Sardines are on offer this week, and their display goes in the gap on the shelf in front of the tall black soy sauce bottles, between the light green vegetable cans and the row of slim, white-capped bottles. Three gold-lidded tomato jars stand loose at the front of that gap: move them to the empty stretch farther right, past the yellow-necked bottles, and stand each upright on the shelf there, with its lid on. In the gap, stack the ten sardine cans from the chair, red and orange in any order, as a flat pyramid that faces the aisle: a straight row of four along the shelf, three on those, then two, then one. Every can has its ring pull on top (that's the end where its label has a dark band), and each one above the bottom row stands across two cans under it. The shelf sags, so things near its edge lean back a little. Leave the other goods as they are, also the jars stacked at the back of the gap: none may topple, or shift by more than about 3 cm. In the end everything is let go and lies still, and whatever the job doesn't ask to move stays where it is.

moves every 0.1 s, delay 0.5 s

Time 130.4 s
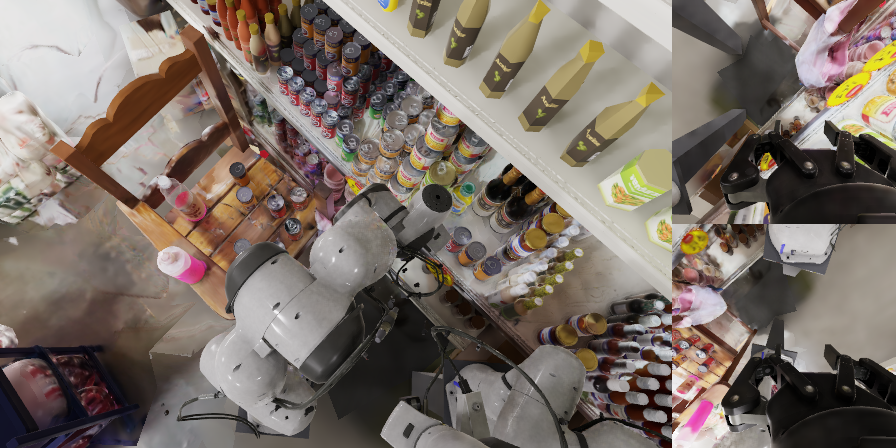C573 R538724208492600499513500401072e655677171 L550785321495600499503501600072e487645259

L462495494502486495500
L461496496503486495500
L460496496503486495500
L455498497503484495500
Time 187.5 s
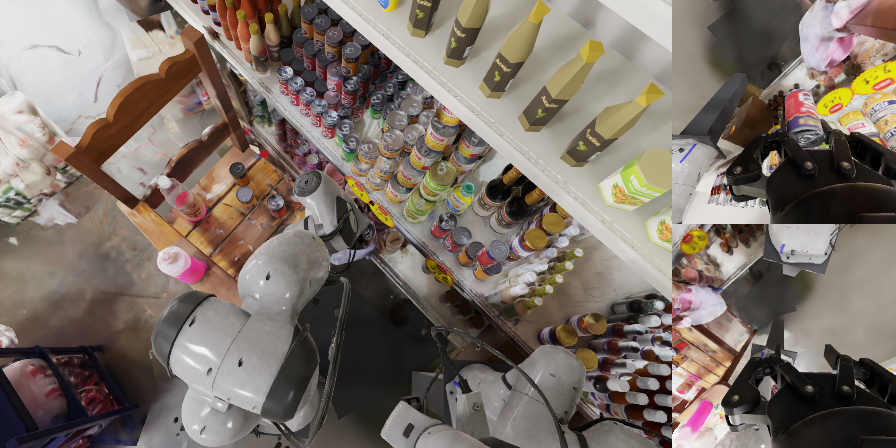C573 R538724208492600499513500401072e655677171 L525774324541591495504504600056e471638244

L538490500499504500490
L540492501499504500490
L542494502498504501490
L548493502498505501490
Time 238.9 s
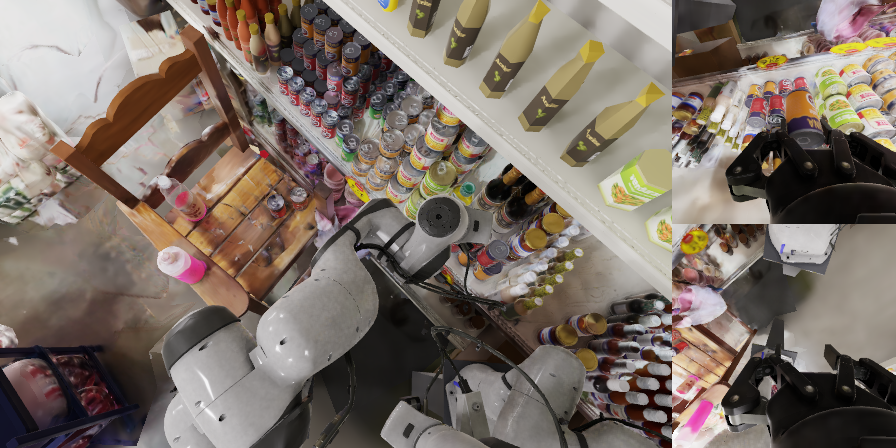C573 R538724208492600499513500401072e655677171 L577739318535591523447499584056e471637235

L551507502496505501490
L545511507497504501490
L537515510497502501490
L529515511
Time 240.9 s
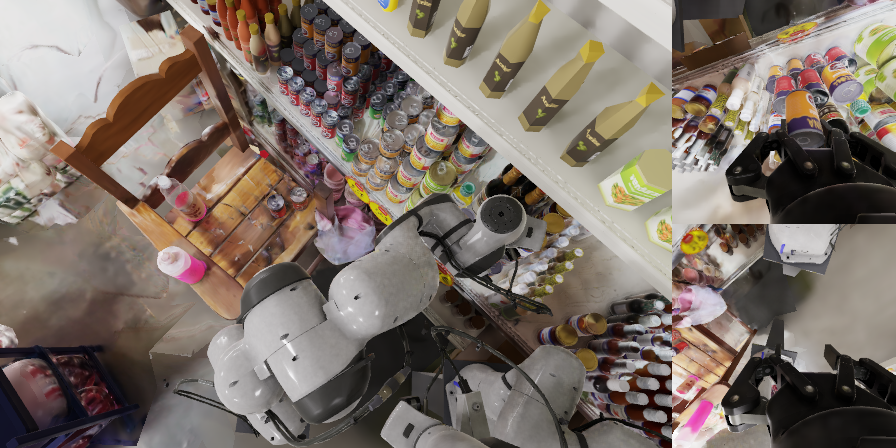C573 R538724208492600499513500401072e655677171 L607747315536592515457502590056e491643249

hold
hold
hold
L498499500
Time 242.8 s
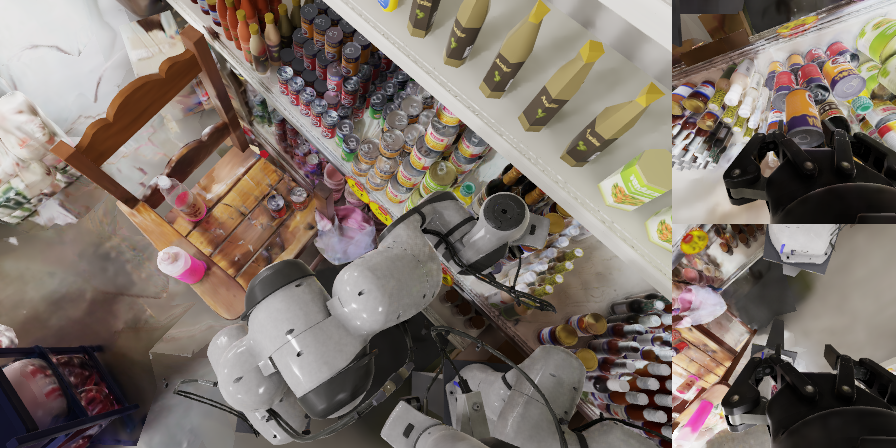C573 R538724208492600499513500401072e655677171 L609747317537592515457503590068e493644251

L498503499
L499502499
hold
L496493498
L493486497
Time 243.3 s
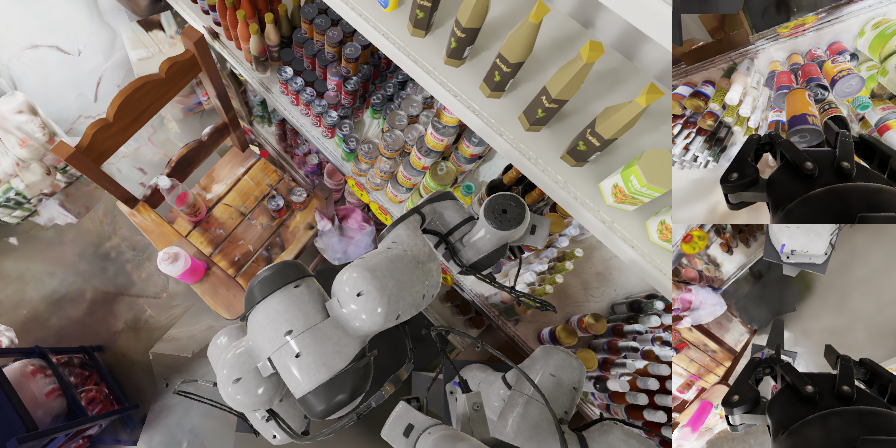C573 R538724208492600499513500401072e655677171 L609747316537592515457503590072e492644250

L481475495
L470466493500501500500
L460474499500503499500
L454484505500506498500
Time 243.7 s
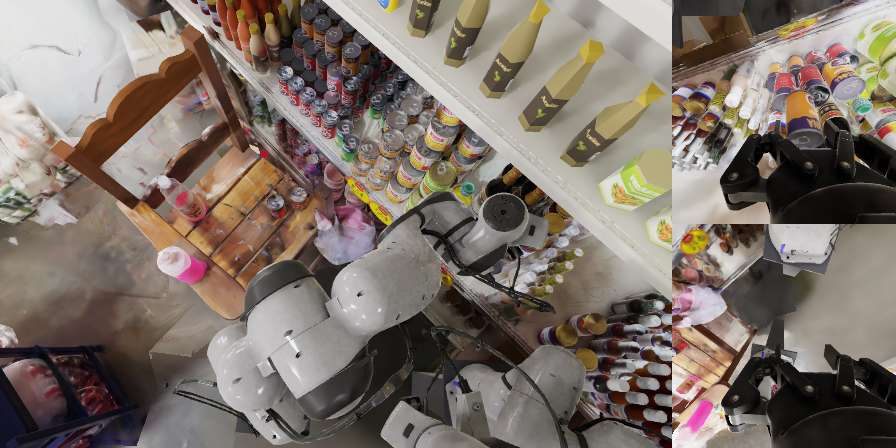C573 R538724208492600499513500401072e655677171 L608747316537592515457503590072e492644250

L450496511500507497500
L463502508500506498500
L465504511501506497500
L466504513501507496500
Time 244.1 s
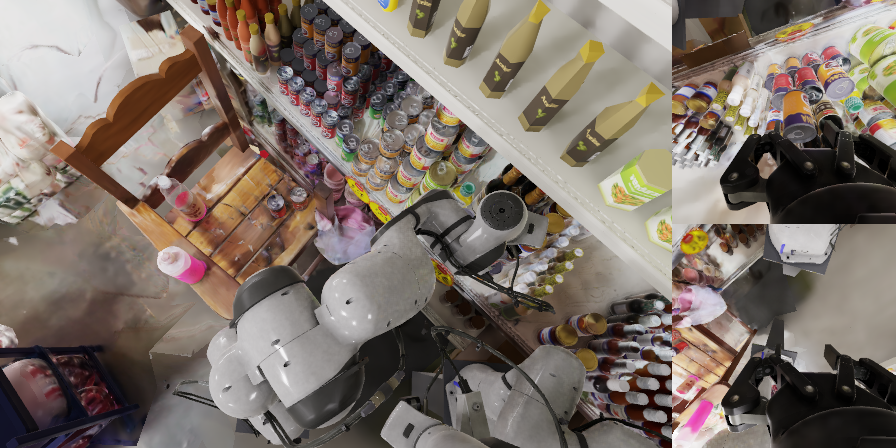C573 R538724208492600499513500401072e655677171 L603740316537592516457502590072e487641247

L462504517501508495500
L470502515502506496500
L468502516502506496500
L468502516502506495500
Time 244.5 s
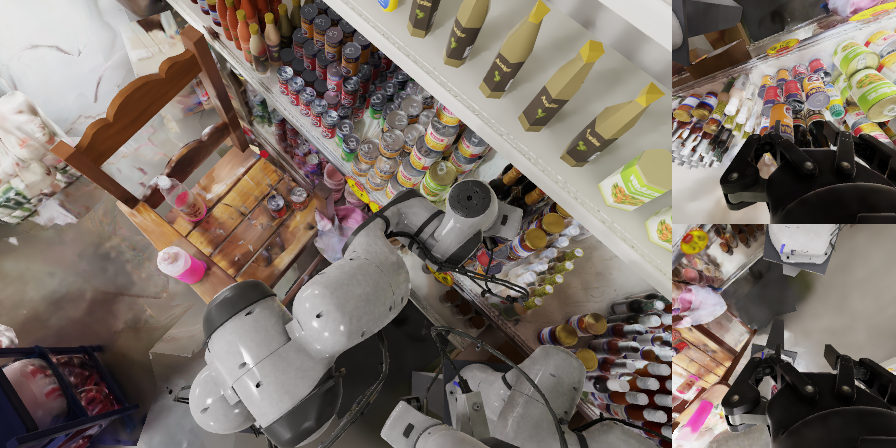C573 R538724208492600499513500401072e655677171 L591740319538591514460503592072e481639243

L463503519502507495500
L470502516502506496500
L469502516502506496500
L468501515502507495500
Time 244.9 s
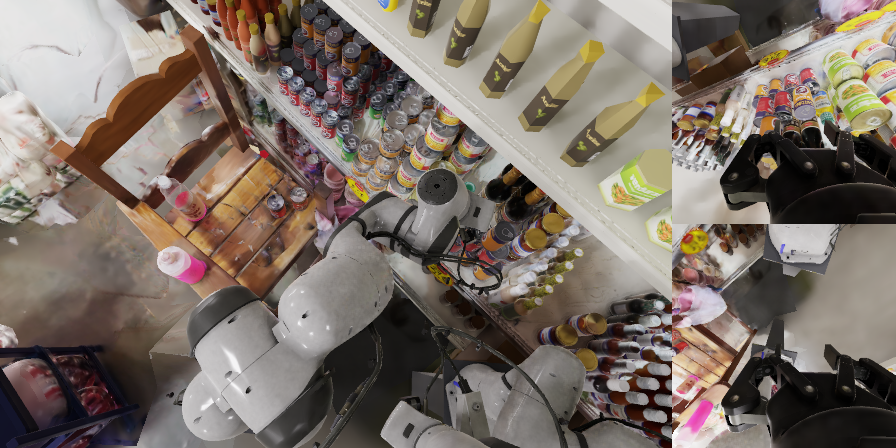C573 R538724208492600499513500401072e655677171 L581742324540591511465504594072e477638241

L463502517501508495500
L470501513501506496500
L469501514501506496500
L469501514501507495500
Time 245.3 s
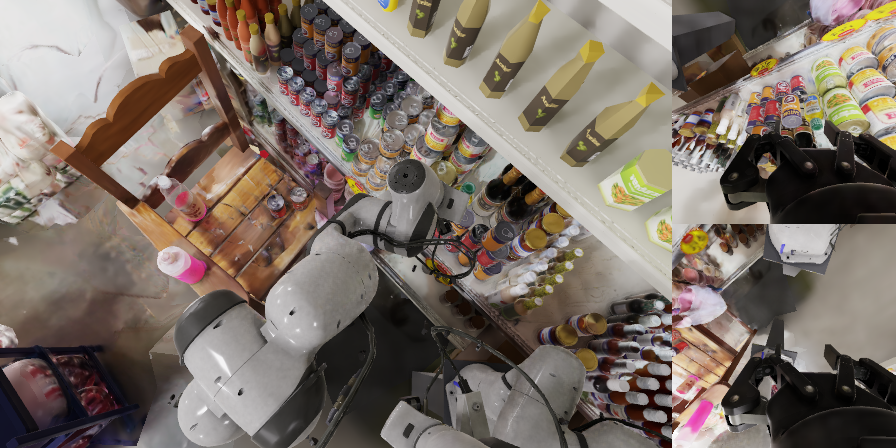C573 R538724208492600499513500401072e655677171 L569744330543590511470503595072e474637241

L464503517501508495500
L472501514501506496500
L470501515501506495500
L470502516501507495500
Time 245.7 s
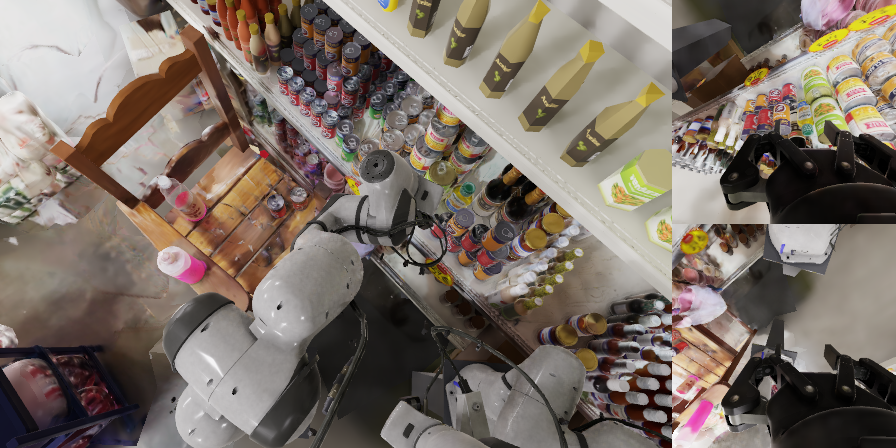C573 R538724208492600499513500401072e655677171 L559746335545589509474503597072e472637241

L465503518502508494500
L473502516502506495500
L472504517502506495500
L472507518501506496500
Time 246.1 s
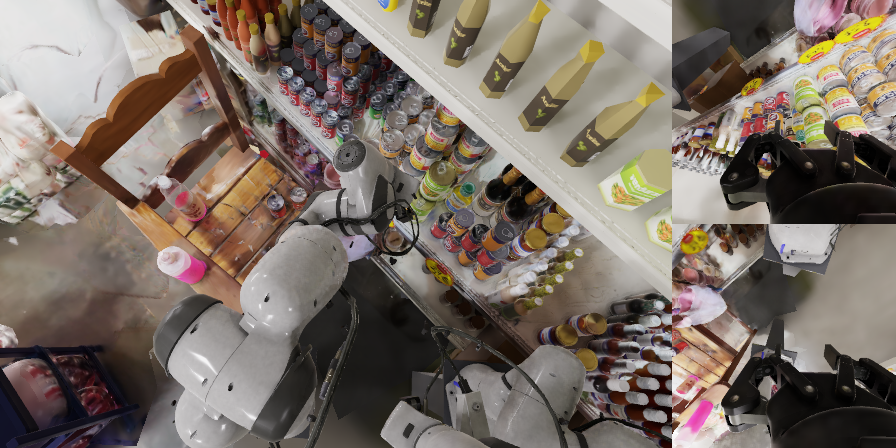C573 R538724208492600499513500401072e655677171 L549747339547588507479503598072e470637242

L467509521501507495500
L474508520501506496500
L474510523502506496500
L474512525502506496500
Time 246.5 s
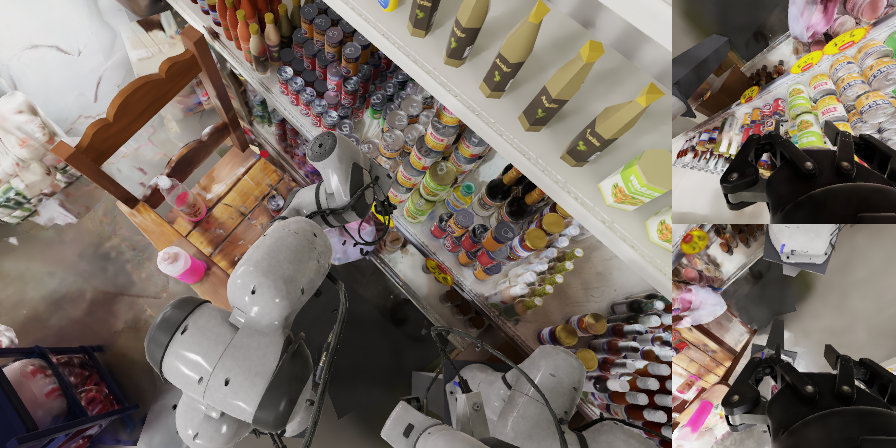C573 R538724208492600499513500401072e655677171 L539748343550586505484503599072e469637243

L470515527502506495500
L476512524502505496500
L475514524502504496500
L474516525502505496500
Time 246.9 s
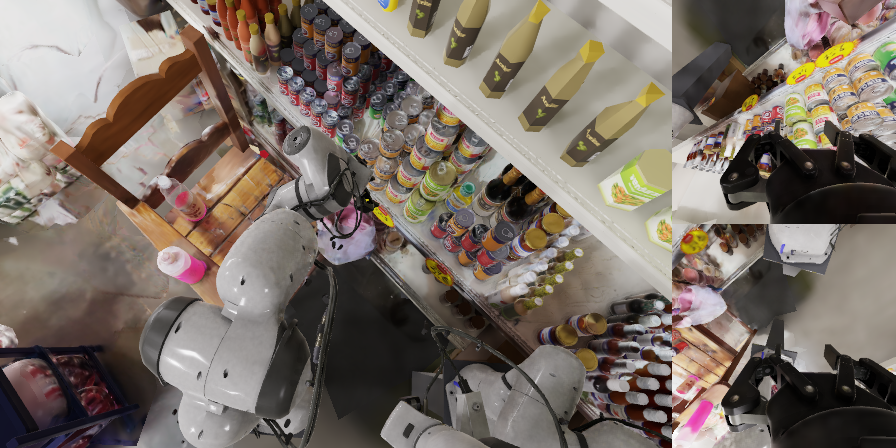C573 R538724208492600499513500401072e655677171 L527751346552585503489504599072e468638245

L470520526502505496500
L476517524502504496500
L475520524502504496500
L475522524503504497500
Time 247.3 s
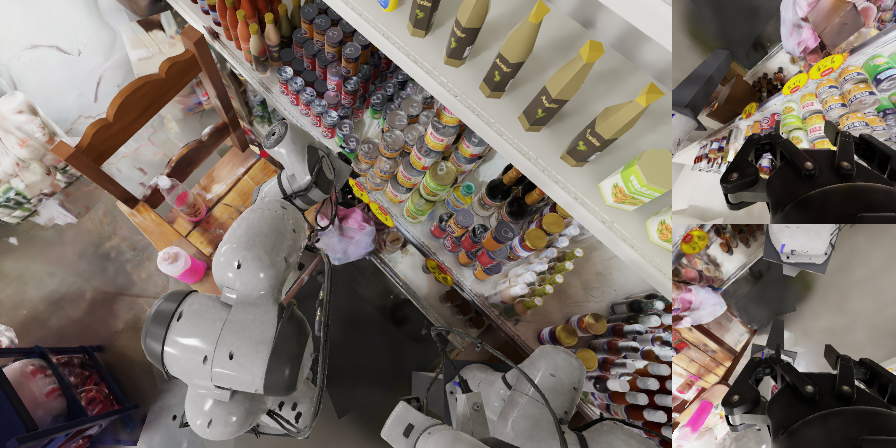C573 R538724208492600499513500401072e655677171 L518755350554584501493504600072e468638249

L471526525503504497500
L477521522503503497500
L476523522503503497500
L474526522503503497500
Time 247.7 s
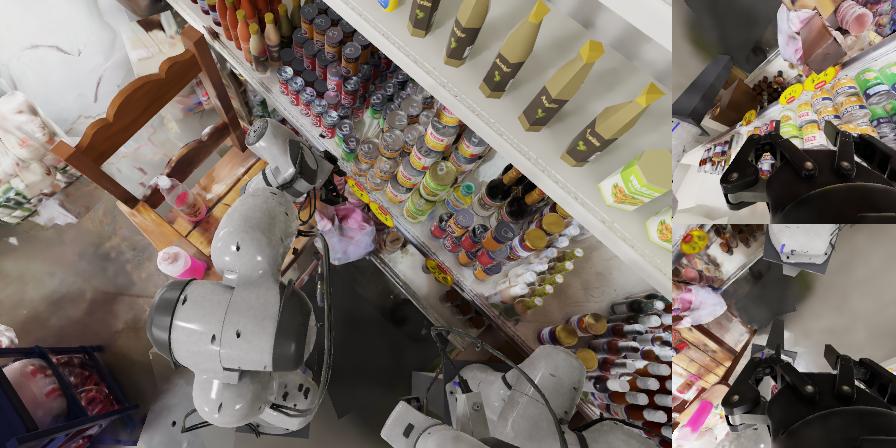C573 R538724208492600499513500401072e655677171 L509760353555583499496504600072e468640255

L471529523503504497500
L476524521502503497500
L475526522502503497500
L474528523503503498500
